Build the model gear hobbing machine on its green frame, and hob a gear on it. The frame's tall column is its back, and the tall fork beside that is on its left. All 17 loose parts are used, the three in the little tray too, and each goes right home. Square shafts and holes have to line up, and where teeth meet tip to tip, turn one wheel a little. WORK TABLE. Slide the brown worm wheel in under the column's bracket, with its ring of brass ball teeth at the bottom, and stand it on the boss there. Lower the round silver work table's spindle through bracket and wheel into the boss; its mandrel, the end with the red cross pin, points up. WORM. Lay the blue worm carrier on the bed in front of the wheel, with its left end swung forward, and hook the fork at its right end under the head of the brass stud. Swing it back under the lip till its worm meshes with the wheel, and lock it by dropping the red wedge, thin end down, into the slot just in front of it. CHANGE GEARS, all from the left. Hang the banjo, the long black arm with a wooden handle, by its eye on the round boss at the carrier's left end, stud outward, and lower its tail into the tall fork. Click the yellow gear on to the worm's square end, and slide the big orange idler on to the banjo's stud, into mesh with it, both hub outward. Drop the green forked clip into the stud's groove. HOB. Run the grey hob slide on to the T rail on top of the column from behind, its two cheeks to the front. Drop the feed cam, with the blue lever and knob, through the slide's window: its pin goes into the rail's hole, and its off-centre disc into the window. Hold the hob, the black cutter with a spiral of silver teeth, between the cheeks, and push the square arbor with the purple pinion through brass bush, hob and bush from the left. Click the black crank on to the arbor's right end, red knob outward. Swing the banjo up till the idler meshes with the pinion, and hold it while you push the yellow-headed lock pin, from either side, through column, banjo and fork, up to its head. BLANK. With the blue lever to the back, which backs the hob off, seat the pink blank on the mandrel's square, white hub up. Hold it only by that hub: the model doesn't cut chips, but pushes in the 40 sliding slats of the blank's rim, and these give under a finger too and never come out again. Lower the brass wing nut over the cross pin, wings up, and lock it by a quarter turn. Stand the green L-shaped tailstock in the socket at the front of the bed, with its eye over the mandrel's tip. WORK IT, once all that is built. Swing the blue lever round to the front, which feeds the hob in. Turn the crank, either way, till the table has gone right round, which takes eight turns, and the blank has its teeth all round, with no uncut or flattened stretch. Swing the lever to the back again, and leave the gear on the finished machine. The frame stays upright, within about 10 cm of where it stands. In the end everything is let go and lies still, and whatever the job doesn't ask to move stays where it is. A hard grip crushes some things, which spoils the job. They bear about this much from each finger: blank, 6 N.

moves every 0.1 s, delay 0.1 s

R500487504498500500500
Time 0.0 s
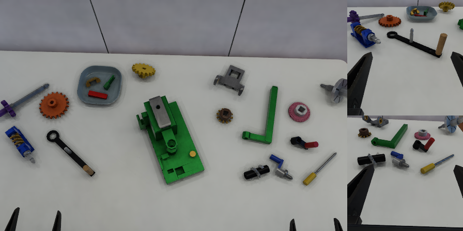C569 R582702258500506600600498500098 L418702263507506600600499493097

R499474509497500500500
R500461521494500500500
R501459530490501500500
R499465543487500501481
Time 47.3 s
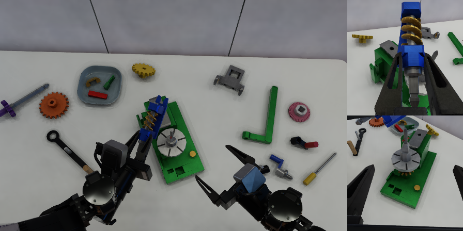C569 R520677287434524571573500568096 L483676303543517589590485459026

L531495474503514499490
L520495483502509499490
L514503484500507501490
L514512481499509503490
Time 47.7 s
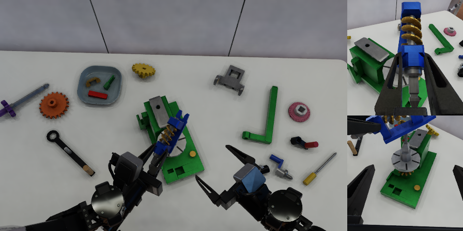C569 R520677287434524571573500568096 L492677295555517582584487447026

L517518477499511505490
L512527480497510507490
L506530485496508508490
L501527488496506507490
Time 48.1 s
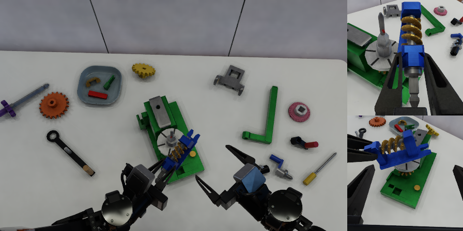C569 R520677287434524571573500568096 L497687288562526574577493437026

L499528489496505507490
L498530490496505508490
L498523492497504506490
L497519496497504505490
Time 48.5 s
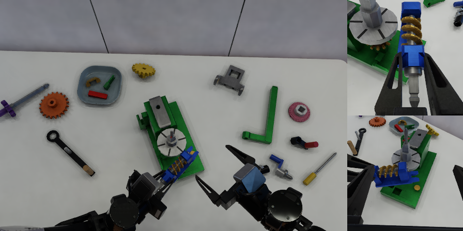C569 R520677287434524571573500568096 L496701283563539567573498432026

L497515498498503503490
L496514500498502503490
L498512501498502502490
L499504501
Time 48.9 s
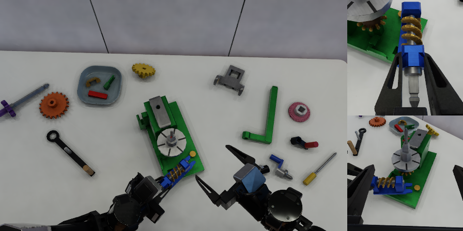C569 R520677287434524571573500568096 L494709282563547561570500428026

L499502504501500500490
L500499506501501499490
L500499507
L500499507501500499490
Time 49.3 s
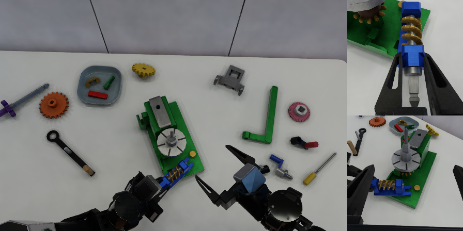C569 R520677287434524571573500568096 L493713282563550559569501427026

L500499507
L501499506500500498490
L501497505
L501497504
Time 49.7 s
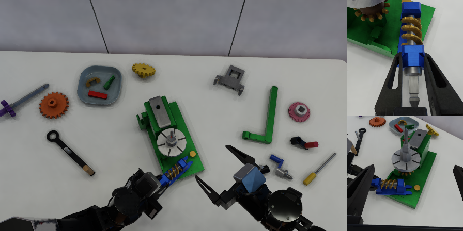C569 R520677287434524571573500568096 L493715284563551559568500427026

L501496502
L501496502
L501496501
L501496501
L501496501
L501496501
L501497501
L501497501
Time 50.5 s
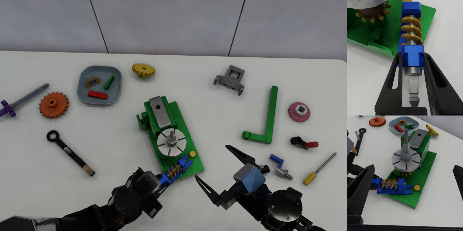C569 R520677287434524571573500568096 L493715285563551559568500427026

L500498501
hold
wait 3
L502502503500500502490
L503503506499501504490
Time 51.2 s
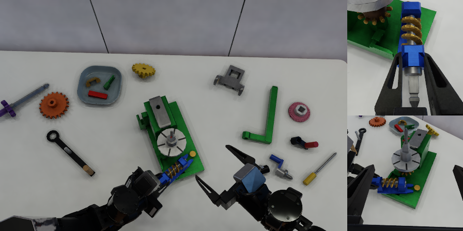C569 R520677287434524571573500568096 L493714285563550559569500427026

L505503508499500503490
L506502508
L507502507
L507502507
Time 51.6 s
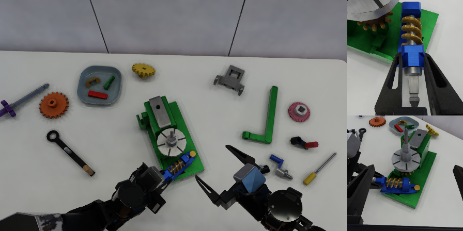C569 R520677287434524571573500568096 L495714287562552559568501427026

L505502507500503501490
L502502508500505501490
L498502507499508500490
L497502507499509500490
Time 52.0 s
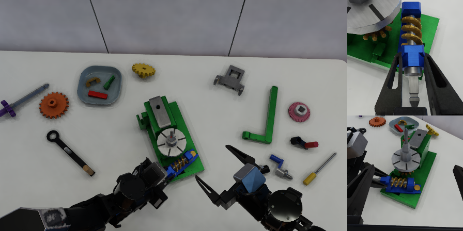C569 R520677287434524571573500568096 L497714290565552556564502423026

L495502507500510500490
L495502507500510501490
L495502507499510501490
L495502508499509501490
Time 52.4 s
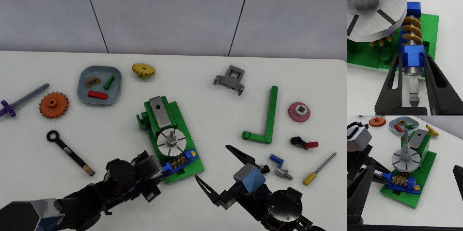C569 R520677287434524571573500568096 L495714293573551546552502415026

L497502505499505500490
L497502505499505500490
L497502506500508501490
L498502505499506501490
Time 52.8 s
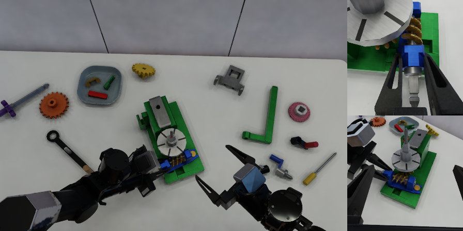C569 R520677287434524571573500568096 L494714294577551538543502410026

L498502505499506501490
L497502506500508501490
L498501505500507500490
L499501503
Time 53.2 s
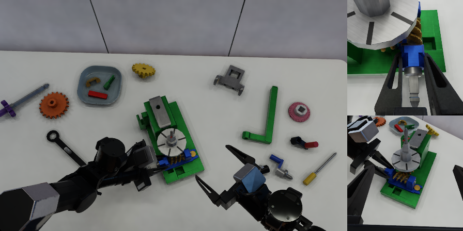C569 R520677287434524571573500568096 L493715296580552530534501406026

L500501502
L500501501
L500502501
L500501501
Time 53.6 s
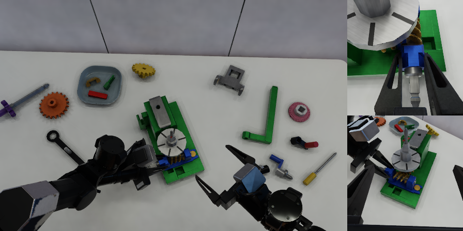C569 R520677287434524571573500568096 L493715296581552528532501405026

hold
hold
L499501501500499500524
L500500501500499500524
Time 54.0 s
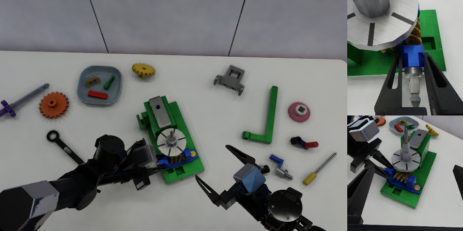C569 R520677287434524571573500568096 L493715296581552528532502405028

L500501500499499500520
L499505496497500501500
L499505496
L499504497
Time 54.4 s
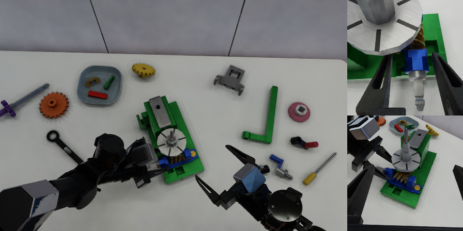C569 R520677287434524571573500568096 L493713297581550529532503405049

L499502498
L493497496
L486492494
L479486492
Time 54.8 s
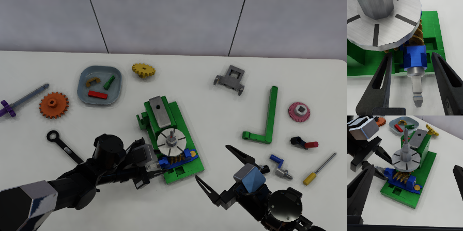C569 R520677287434524571573500568096 L492713296581551529532502405049

L475483492
L483488495
L493495499
hold
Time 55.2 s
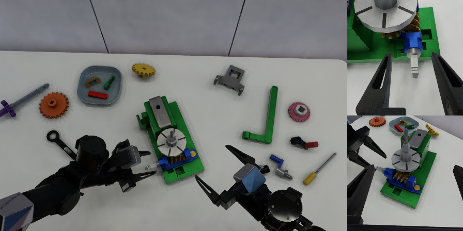C569 R520677287434524571573500568096 L485708294581551529533502406049

hold
hold
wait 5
L495488502
L489476503500500501500
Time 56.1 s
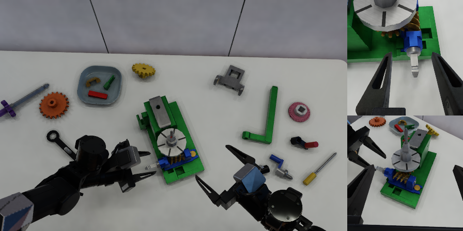C569 R520677287434524571573500568096 L484709294581552528532501405049

L481470513502500502500
L476473521503501502500
L479483521501500502500
L479493523500500502506
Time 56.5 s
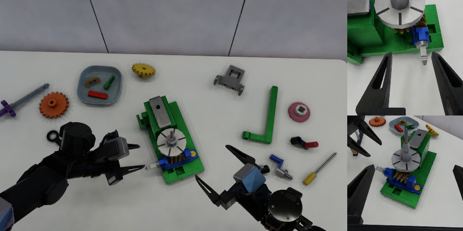C569 R520677287434524571573500568096 L477701298579554527530503405049

L477500526500501502506
L473504531499500502500
L473504532
L474504532499499501500
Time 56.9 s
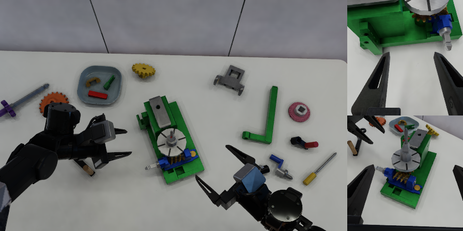C569 R520677287434524571573500568096 L468701307579556524527504404055

L474504531
L484502520
L483501520500500500500
L480500524
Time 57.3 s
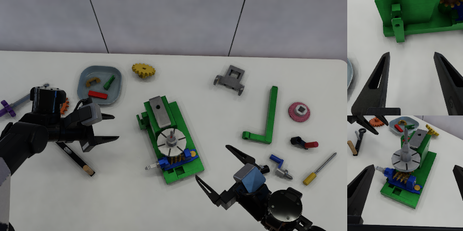C569 R520677287434524571573500568096 L460702317578557524527504404055

L474502533
L484503521
L484503520501500501500
L480501523
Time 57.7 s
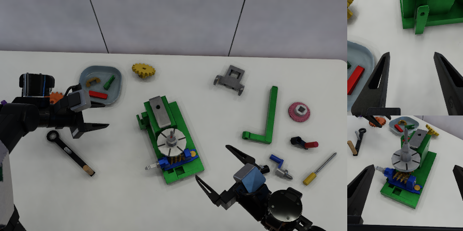C569 R520677287434524571573500568096 L453703325578557523526504403055

L476503528
L475506528499500501500
L475506528
L481505522
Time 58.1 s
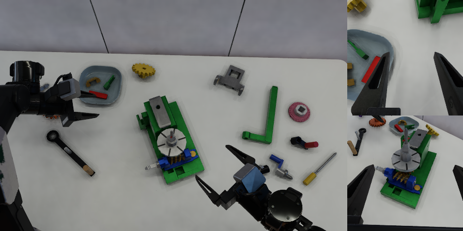C569 R520677287434524571573500568096 L444705335578558522523505403055

L480508520501500501500
L479507519
L483506517
L486509513
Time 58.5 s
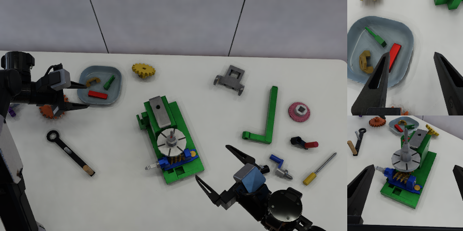C569 R520677287434524571573500568096 L437708342578559522523506403055

L489508511500501500500
L489507510
L490508509
L493507507
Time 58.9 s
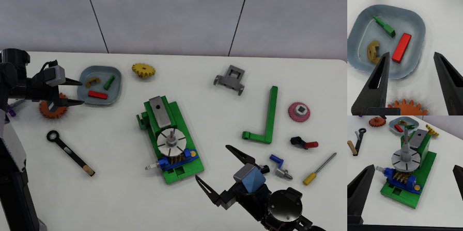C569 R520677287434524571573500568096 L432711346578559521522505403055

L496505506
L497504505
L498505505
L498505505
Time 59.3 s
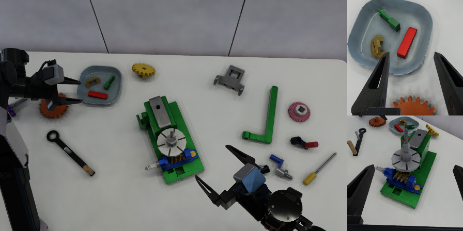C569 R520677287434524571573500568096 L431714348578559521522506403055

L497505505
L498503503
L499501502
hold
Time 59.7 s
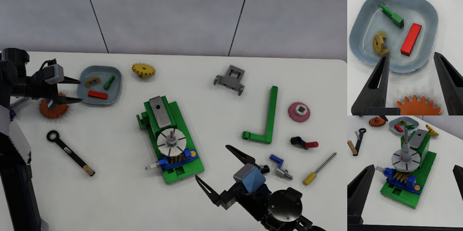C569 R520677287434524571573500568096 L430715349578559521522505403055

hold
hold
hold
L507503503498500503478
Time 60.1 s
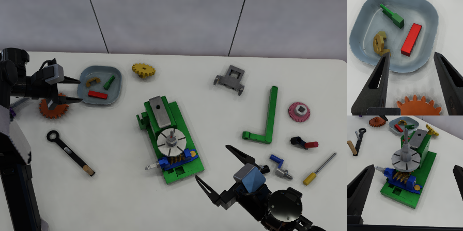C569 R520677287434524571573500568096 L430715349578559521522506403055

L514507506496499505478
L519509507495499506488
L519509505495500505500
L511505504497501503500
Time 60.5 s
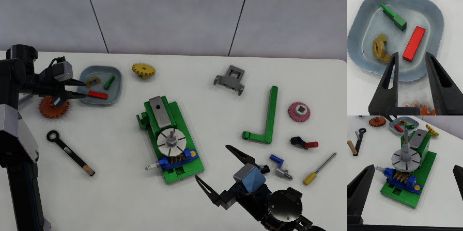C569 R520677287434524571573500568096 L434718351574565520525502403034

L507506503
L505507502
L504508502498500501500
L504506502
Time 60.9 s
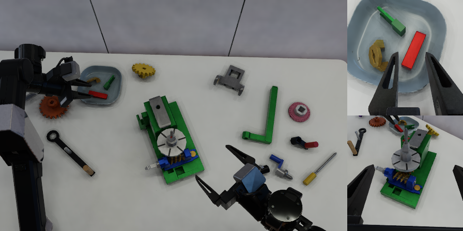C569 R520677287434524571573500568096 L437720352573566518524500403034

L504505502
L504506502
L503508502
L503507502
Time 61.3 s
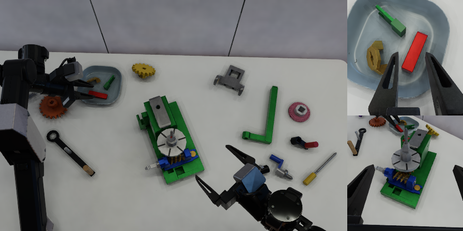C569 R520677287434524571573500568096 L438722352573567517524499403034

L502504501
L502501501
hold
hold
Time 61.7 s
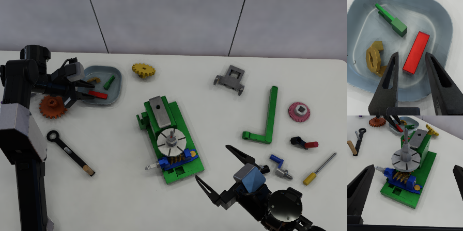C569 R520677287434524571573500568096 L438723353573567517524500403034

hold
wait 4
L500502500
L500504500
L500506499
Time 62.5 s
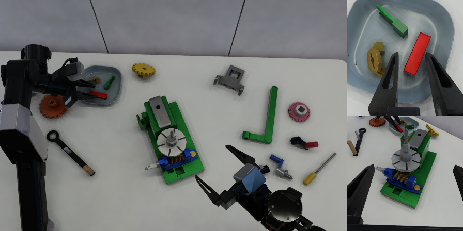C569 R520677287434524571573500568096 L438723353572567518524500403034

L500507500
L500507500
L500506499
L500503499
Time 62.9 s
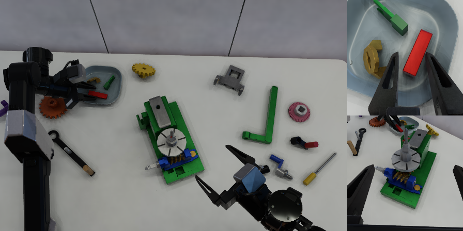C569 R520677287434524571573500568096 L439726353572567518524500403034

hold
hold
hold
hold
L500500500500500500466
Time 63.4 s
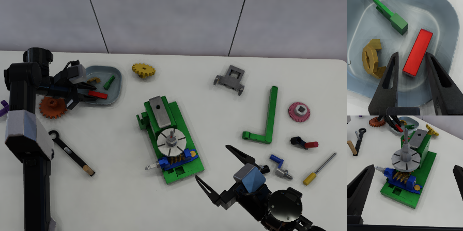C569 R520677287434524571573500568096 L439727353572567518524499403034

L500499500500500500466
L500499500500500500481
L500500500500500500485
L500500500500500500485
